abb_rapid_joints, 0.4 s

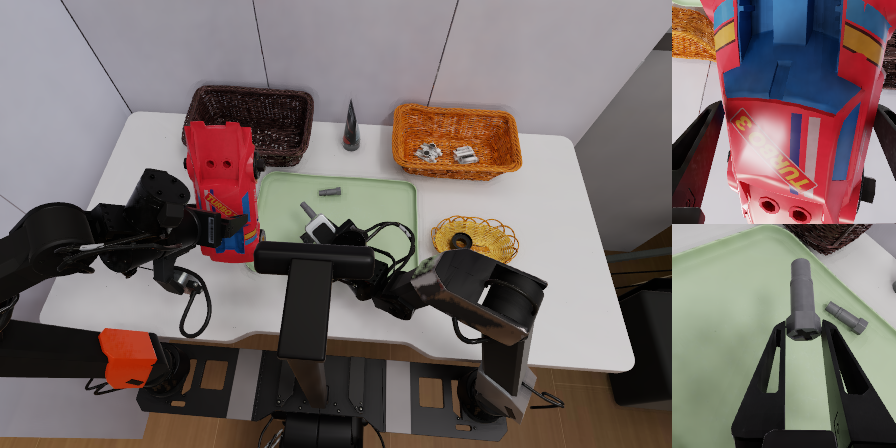R joints 61 110 -38 -52 -26 -12, 285 28 96, 78 53 -32, 62 -71 33, 20. L joints -55 70 -77 50 25 145, 207 181 243, 68 -29 -67, 22 96 -18, 90. Camera -109 -34 799, 49 3 -87, 8 -100 1
T_ROB_R: MoveAbsJ [61.3,109.7,-38.4,-51.9,-26.4,-12.3], vmax, fine, tool0;
T_ROB_R: g_MoveTo 20.3;
T_ROB_L: MoveAbsJ [-55.0,70.3,-76.5,49.8,25.1,145.4], vmax, fine, tool0;
T_ROB_L: g_MoveTo 90.0;

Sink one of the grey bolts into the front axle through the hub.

T_ROB_R: MoveAbsJ [59.5,106.6,-32.8,-61.7,-16.7,-29.2], vmax, fine, tool0;
T_ROB_R: g_MoveTo 4.0;
T_ROB_L: g_MoveTo 49.9;
